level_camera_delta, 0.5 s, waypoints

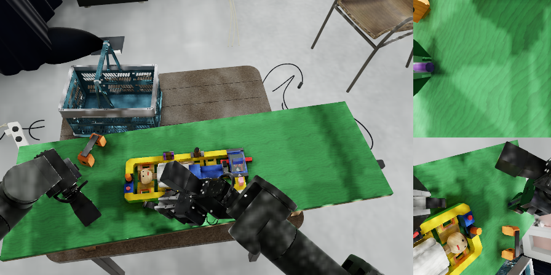R -102 736 288, -74 64 21, 27 1 96, 16. L -377 771 374, -34 87 37, -73 0 -69, 11. Camera 937, 0 84 55, 100 0 0

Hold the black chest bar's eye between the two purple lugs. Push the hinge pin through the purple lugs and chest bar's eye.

R499450552492563488484 L503481500500503500489
